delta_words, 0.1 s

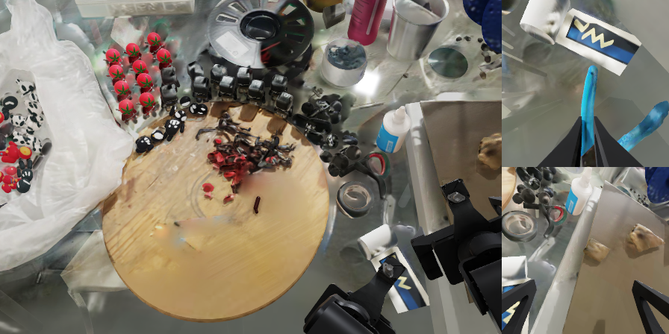R 292 704 324, 4 63 77, 88 -39 27, 99. L 154 787 207, 32 88 36, 76 0 -65, 12. Camera 820, 0 86 50, 100 0 0

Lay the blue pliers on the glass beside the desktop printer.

R right 1 up 2 away 1 close 1 L left 5 down 14 tipnear 1 ccw 1 tipleft 1 close 12
